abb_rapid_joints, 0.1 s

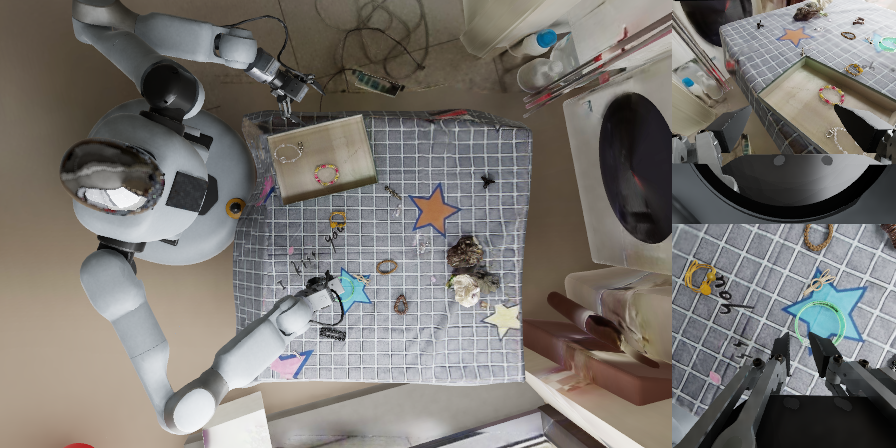R joints 29 46 -92 99 95 -32 10, 506 -111 57, 30 30 -91, 71 -71 0, 25. L joints 121 -69 -70 -137 -26 28 27, 295 335 156, 79 -20 -59, -25 -97 -1, 98. Camera 365 46 1979, 5 1 -100, 94 33 5
T_ROB_R: MoveAbsJ [29.0,45.6,-92.4,99.1,94.7,-31.8,10.3], vmax, fine, tool0;
T_ROB_R: g_MoveTo 24.7;
T_ROB_L: MoveAbsJ [121.0,-69.3,-69.7,-137.1,-26.3,28.3,27.5], vmax, fine, tool0;
T_ROB_L: g_MoveTo 98.4;

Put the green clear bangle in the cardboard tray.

T_ROB_R: MoveAbsJ [26.7,47.9,-92.7,96.0,94.1,-29.9,9.7], vmax, fine, tool0;
T_ROB_R: g_MoveTo 24.9;
